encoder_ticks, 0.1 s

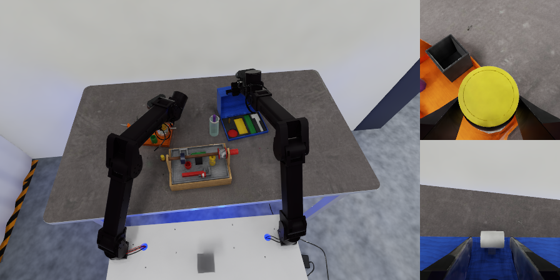R joints 8 128 107 -6 -2 -1, 644 -209 164, 86 16 -48, 18 -98 0, 40. L joints -26 134 118 -53 -39 -59, 519 165 101, 51 44 -74, 64 -77 -1, 48. Camera -127 -16 881, 55 -4 -83, -8 -100 -1
2134,3510,3270,1979,2026,2032,40,1753,3569,3389,1440,1607,1379,48

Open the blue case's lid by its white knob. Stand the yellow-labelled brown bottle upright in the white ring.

2130,3409,3161,1986,2010,2011,40,1755,3575,3355,1482,1613,1378,5
